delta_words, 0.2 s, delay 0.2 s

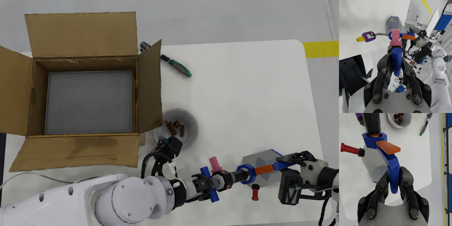R 288 812 74, -62 68 40, 8 -45 89, 17. L 99 731 16, 75 64 18, 58 -77 27, 19. Camera 970, 0 97 25, 100 0 0

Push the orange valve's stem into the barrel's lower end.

R tipaway 0 close 17 L right 38 down 38 away 10 tipnear 8 ccw 8 tipright 2 close 19
